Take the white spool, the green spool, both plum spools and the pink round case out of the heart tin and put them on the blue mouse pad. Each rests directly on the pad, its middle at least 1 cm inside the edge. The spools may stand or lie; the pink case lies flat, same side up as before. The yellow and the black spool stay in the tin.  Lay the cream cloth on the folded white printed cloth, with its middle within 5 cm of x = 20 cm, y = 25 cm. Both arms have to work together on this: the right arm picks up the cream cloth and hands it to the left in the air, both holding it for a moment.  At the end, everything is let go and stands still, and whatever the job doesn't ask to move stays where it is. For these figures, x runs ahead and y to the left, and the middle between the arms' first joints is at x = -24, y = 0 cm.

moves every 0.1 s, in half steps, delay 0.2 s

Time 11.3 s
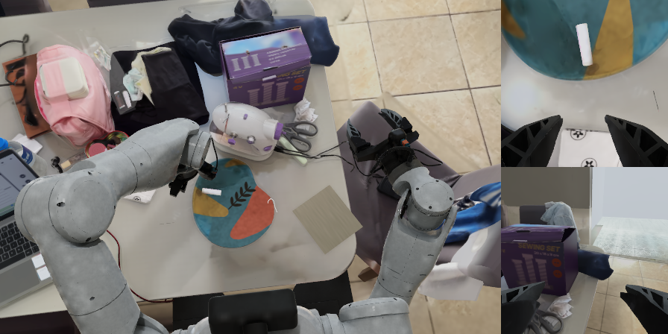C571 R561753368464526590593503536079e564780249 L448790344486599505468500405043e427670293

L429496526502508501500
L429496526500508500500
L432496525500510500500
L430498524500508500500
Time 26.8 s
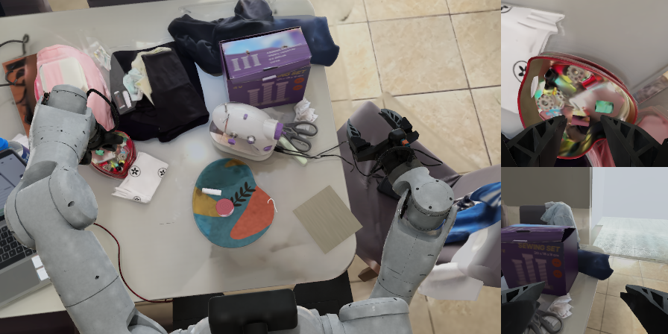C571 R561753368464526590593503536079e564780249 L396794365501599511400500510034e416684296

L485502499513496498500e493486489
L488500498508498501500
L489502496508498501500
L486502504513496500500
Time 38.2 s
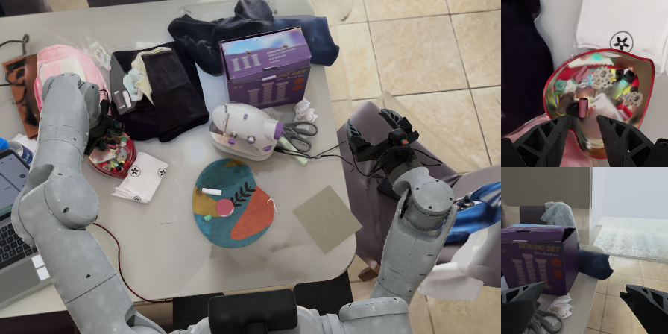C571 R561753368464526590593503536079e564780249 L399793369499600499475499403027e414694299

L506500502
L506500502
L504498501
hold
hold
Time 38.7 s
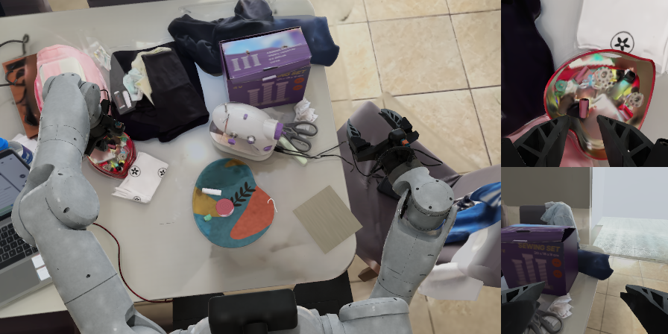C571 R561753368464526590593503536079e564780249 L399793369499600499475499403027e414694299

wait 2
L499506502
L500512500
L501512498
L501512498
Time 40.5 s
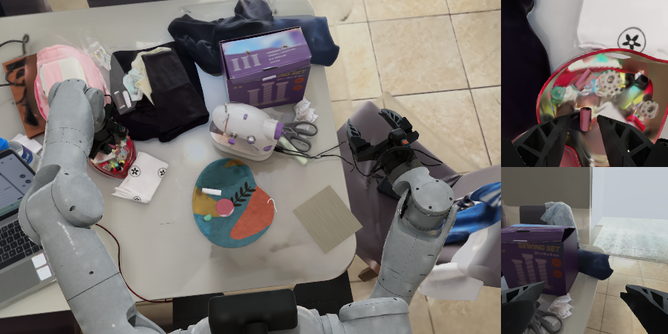C571 R561753368464526590593503536079e564780249 L400801369500600500475500403027e415699300

L500502500500500500480
L498500499500500500489e508496503
Le508496503
L492500497
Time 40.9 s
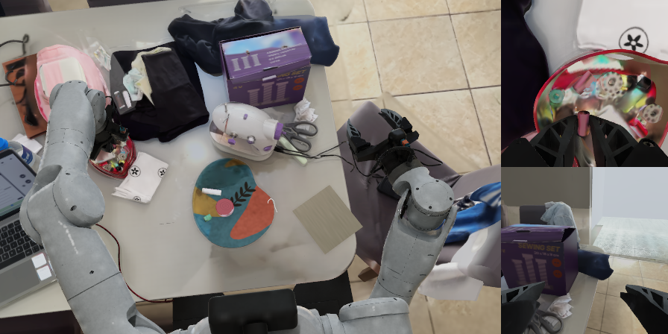C571 R561753368464526590593503536079e564780249 L400801369500600500475500403010e415699300

hold
hold
hold
hold
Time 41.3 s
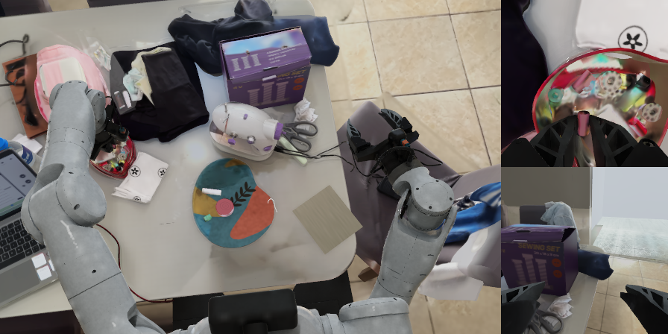C571 R561753368464526590593503536079e564780249 L400801369500600500475500403010e416699301

hold
hold
hold
L502476501
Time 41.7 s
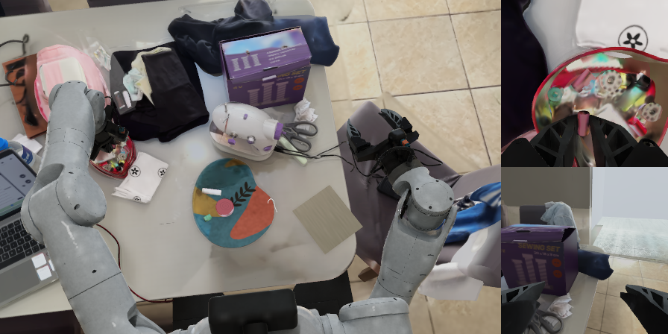C571 R561753368464526590593503536079e564780249 L399801369500600500475500403010e416697300

L502454501
L516430491500498500500
L529422478500494500500
L545448467
L554480460500494500500
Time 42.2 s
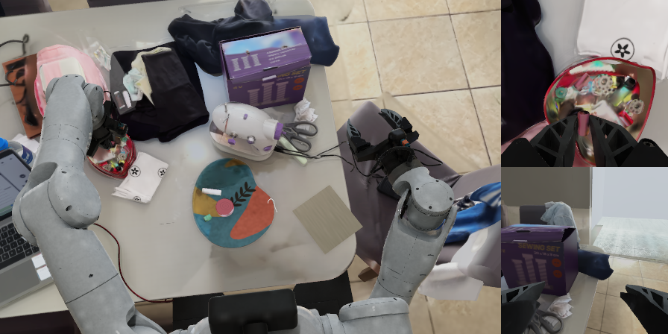C571 R561753368464526590593503536079e564780249 L403790367500600500476500403010e416689298

L559500453498494499500
L560500455498494499500
L560502455500494500500
L561502458
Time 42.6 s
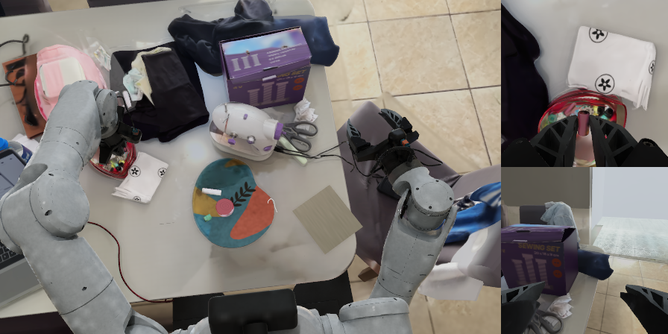C571 R561753368464526590593503536079e564780249 L416788358500600500482500402010e416677293

L562502456500496500500
L565502459500494500500
L564502457498496499500
L563500459498496499500
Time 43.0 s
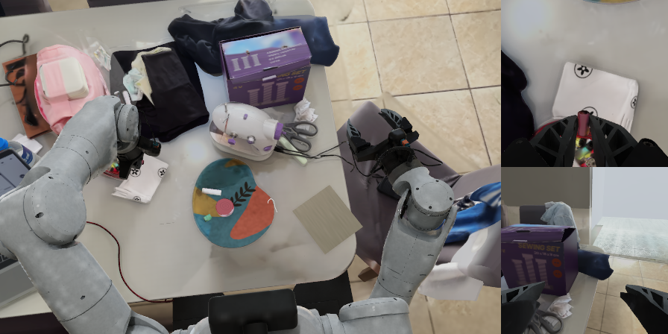C571 R561753368464526590593503536079e564780249 L426788351499600500486500401010e418672290

L563502459500494500500
L565502459
L564502457500496500500
L563502459500494500500
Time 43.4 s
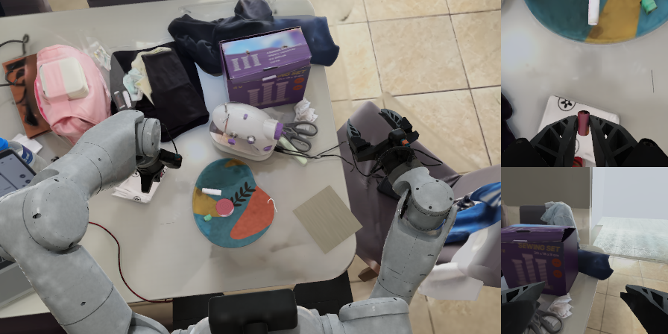C571 R561753368464526590593503536079e564780249 L438789342499600500490500401010e420668289

L563502459498496499500
L563502459498496499500
L563502459501496498500e504498499
L563502459501496498500e504500501
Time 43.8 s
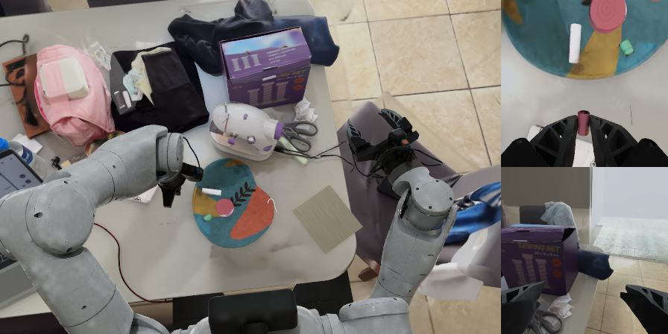C571 R561753368464526590593503536079e564780249 L451790334499600500495500400010e423666288

L564502457500496500500
L564502457500496500500
L565504455498496499500
L564508457498496499500
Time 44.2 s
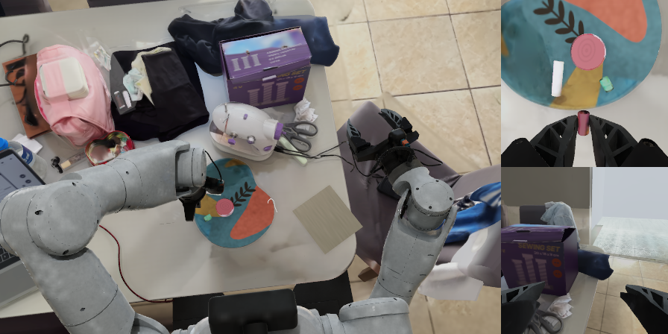C571 R561753368464526590593503536079e564780249 L463790326500600501499501400010e425666289

L564512457500496500500
L559514457500496500500
L545528467498496499500
L529538478
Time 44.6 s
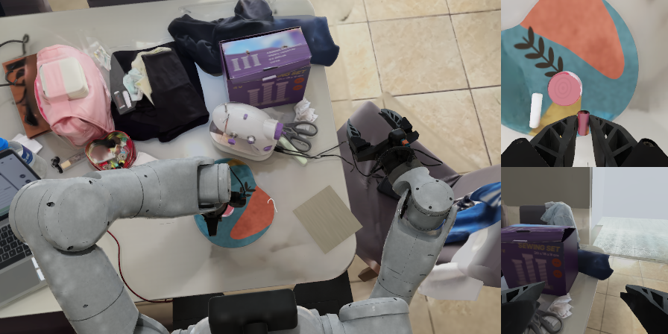C571 R561753368464526590593503536079e564780249 L476793317500600501504501400010e429668293

L518540485498496499500
L515532488
L512524489
L508514494500498500500
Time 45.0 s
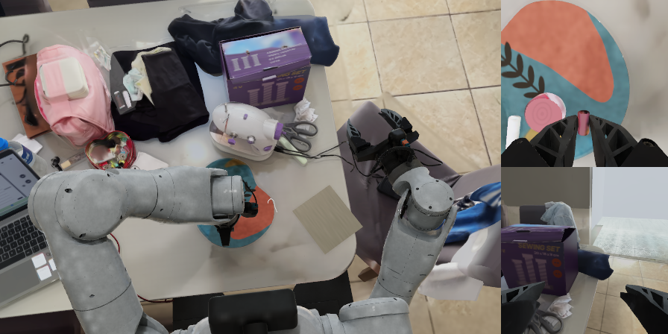C571 R561753368464526590593503536079e564780249 L479800314500600500506500400010e432672296

L507512498
L504514499
L503516499
L503516499
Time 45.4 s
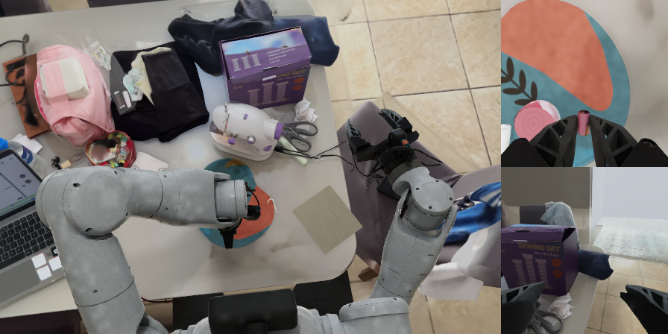C571 R561753368464526590593503536079e564780249 L480802314500600500507500400010e433675298

L500516500
L500514500
L500510500500498500513
L500504500500498500513
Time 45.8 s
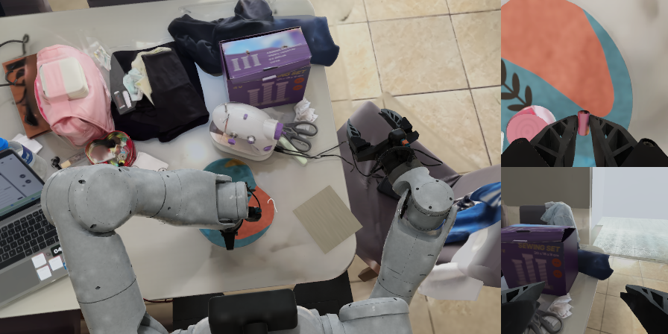C571 R561753368464526590593503536079e564780249 L481805314500600500507500400011e434676299

L501502498498500499509
hold
hold
hold
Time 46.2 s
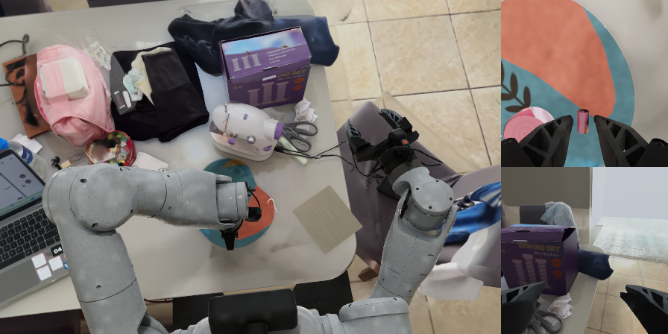C571 R561753368464526590593503536079e564780249 L481805314500600500508500400021e434677299

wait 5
L500474500500498500500
L500450500500496500500
L483424517502492501500
L466414531502488501500
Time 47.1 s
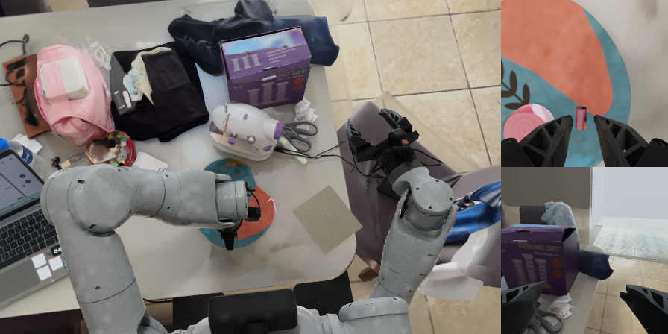C571 R561753368464526590593503536079e564780249 L480801313500600499509499400021e432674297

L450442546504488501512
L442476550504492501512
L437492546500492500507
L460494530500494500500
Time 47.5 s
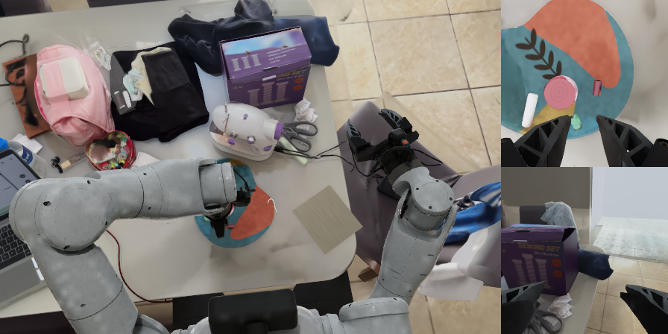C571 R561753368464526590593503536079e564780249 L472790320500600500516500401032e426667291

L459496532502494501500
L451496538500494500500
L439496548502492501500
L461498533502494501500
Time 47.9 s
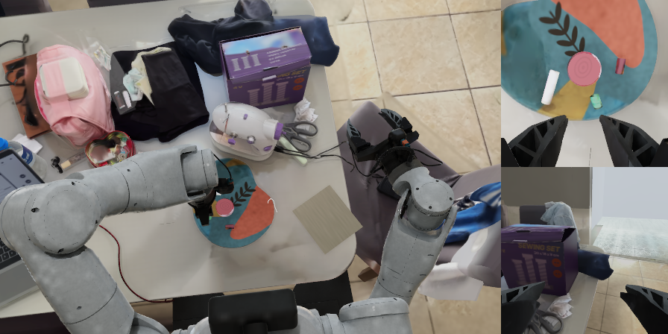C571 R561753368464526590593503536079e564780249 L462789327500600499519499402032e423667289

L460498530500494500500
L451498538500494500500
L437498548502492501500
L460500529
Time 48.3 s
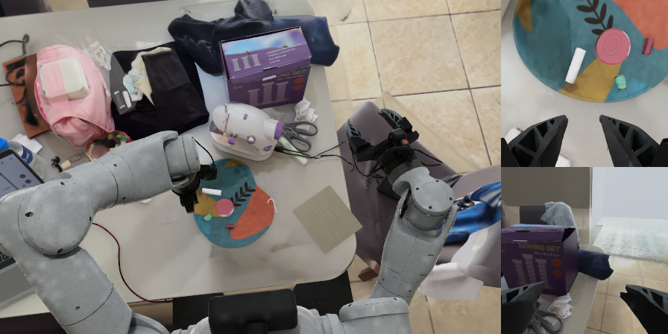C571 R561753368464526590593503536079e564780249 L453789335500600500523500403032e420668289

L460500529500494500500
L451500536500494500500
L437498548502492501500
L460500530500494500500
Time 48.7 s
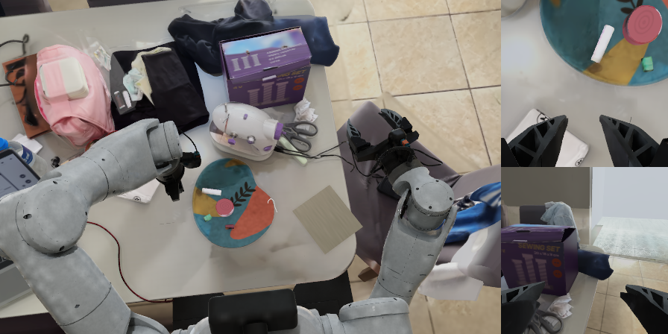C571 R561753368464526590593503536079e564780249 L443789342500600500526500404032e418670289

L460500530500494500500
L451500536500494500500
L437498546502492501500
L460500530
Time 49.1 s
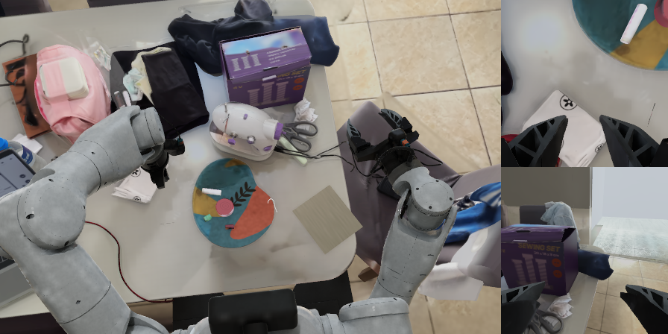C571 R561753368464526590593503536079e564780249 L434789349500600500530500405032e417672290

L460500530500494500500
L451500536500494500500
L437498548501492503500
L460500530
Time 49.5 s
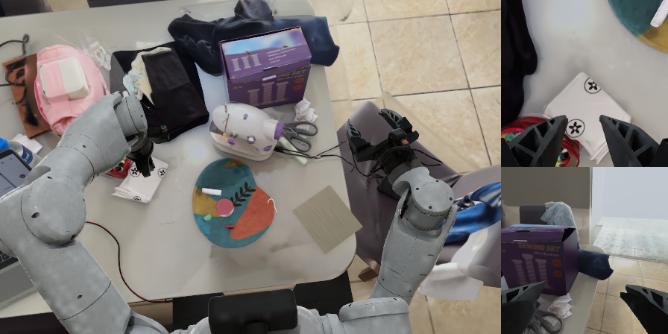C571 R561753368464526590593503536079e564780249 L425788356500600500534500406032e416676292

L465502528500496500500
L465504526500496500500
L460504530
L471504524500496500500
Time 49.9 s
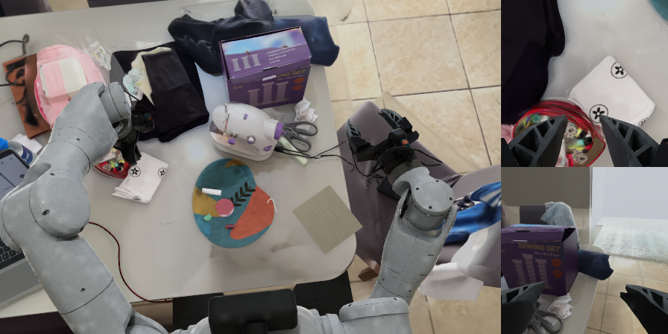C571 R561753368464526590593503536079e564780249 L415789362500600500538500407032e416681295

L476504519
L485502514
L491508507
L496512505
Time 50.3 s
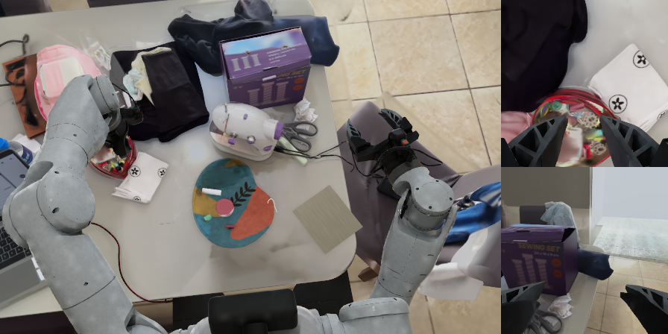C571 R561753368464526590593503536079e564780249 L411789366500600500539500408032e416685297

L496514505
L495512507
L495512507500498500500
L496512505
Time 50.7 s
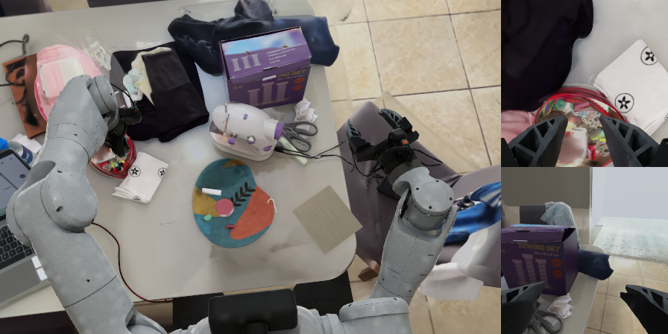C571 R561753368464526590593503536079e564780249 L410792367500600500539500408032e416687298

L501508503
L504502501
L506500502
L506500502
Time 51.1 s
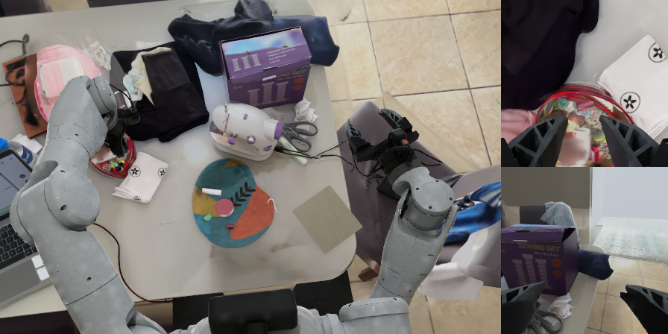C571 R561753368464526590593503536079e564780249 L409793367500600499540500408032e416689298

L504498501
L504498501
L503500503
hold
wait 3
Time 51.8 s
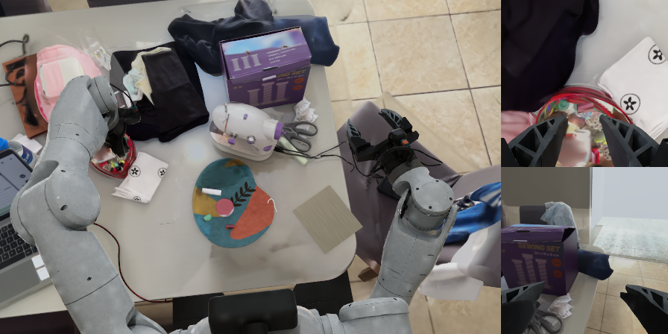C571 R561753368464526590593503536079e564780249 L409793367500600500539500408032e417689299

L500506500500504500500
L501512498500508500500
L501510498
L500510500500506500500
L498514499500508500500
L498510499
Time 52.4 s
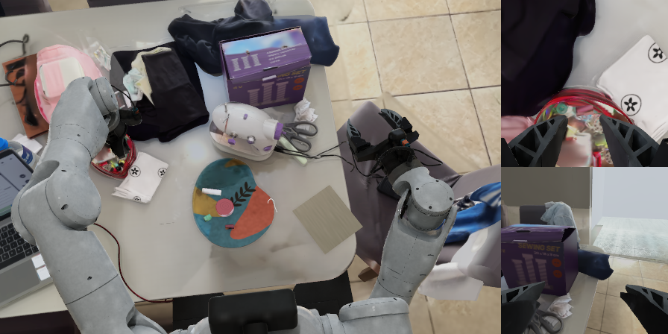C571 R561753368464526590593503536079e564780249 L410795367500600500536500407032e417690299

L498510499
L497512501
L498512499
L500510500
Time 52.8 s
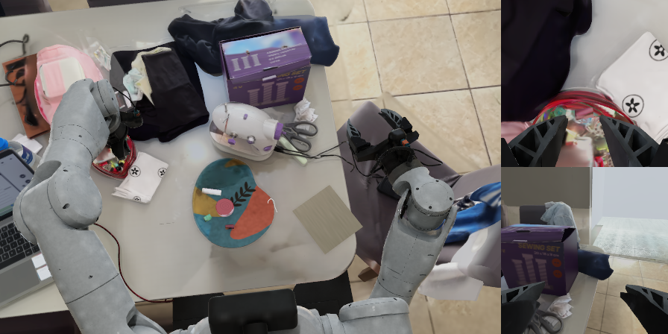C571 R561753368464526590593503536079e564780249 L409798367500600499534499406032e417691299

L499512502
L499510502
L500512500
L499514502
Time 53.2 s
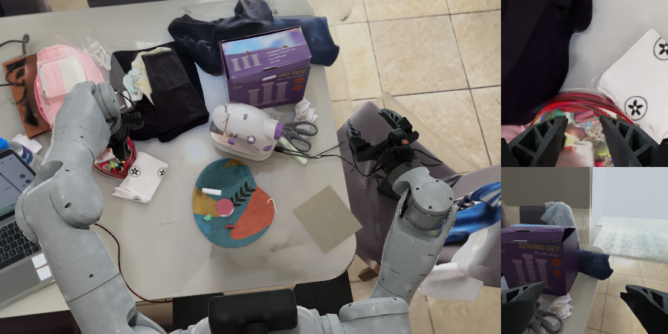C571 R561753368464526590593503536079e564780249 L409800367500600499534499406032e417693300

L500510500
L500504500502500501478
L499500502502500501478
L500498500500498500486
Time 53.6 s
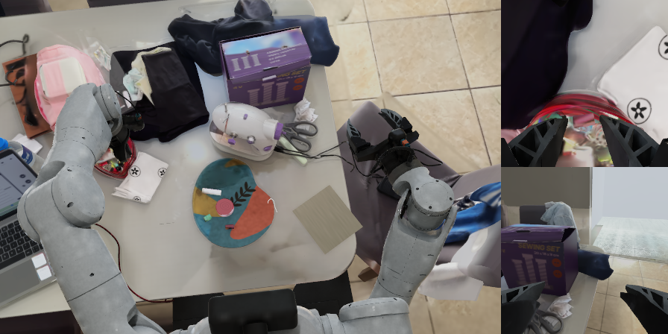C571 R561753368464526590593503536079e564780249 L410801367500600500533500406021e417694300

L497498501500498500494
L498500499500500500494
L498500499500500500494
L498500499500500500504
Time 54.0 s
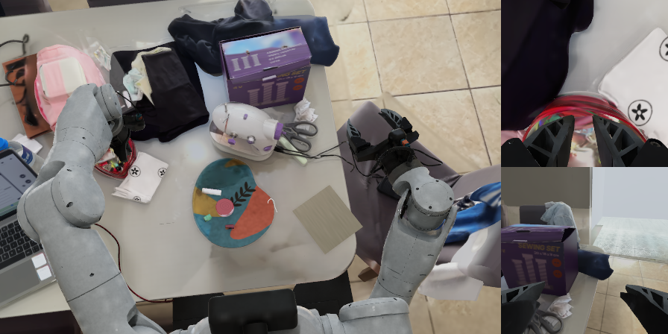C571 R561753368464526590593503536079e564780249 L410801367500600500534500406017e417691299

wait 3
L500474500
L500450500
L517428487
L532424469
L549452458
L552484455
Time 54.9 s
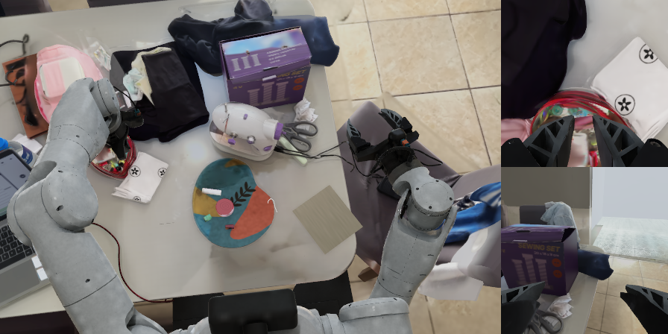C571 R561753368464526590593503536079e564780249 L413789364500600500534500406017e416685296

L557502446
L537500466
L539500467
L546502459
